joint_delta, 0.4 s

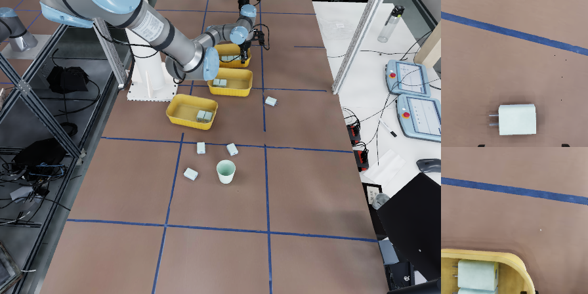R joints 28 -17 46 -72 112 62, 484 160 54, -2 10 -99, 16 -98 -11, 8. L joints -56 -92 -93 -116 -126 -59, 477 572 68, 0 0 -100, 23 -97 0, 78. Camera 440 -1126 1017, -4 57 -82, 100 6 -1

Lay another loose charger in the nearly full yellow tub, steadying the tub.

R500500500500500500492 L493505506494496487499
